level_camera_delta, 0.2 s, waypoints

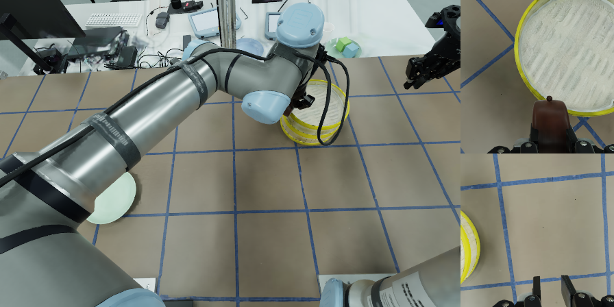R 544 479 441, 1 100 -1, 100 -1 -4, 26. L 163 500 395, 19 95 24, 79 0 -61, 28. Camera 693, -4 91 41, 100 5 0

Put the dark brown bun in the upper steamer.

R499500500501500500499 L589524529502505499473
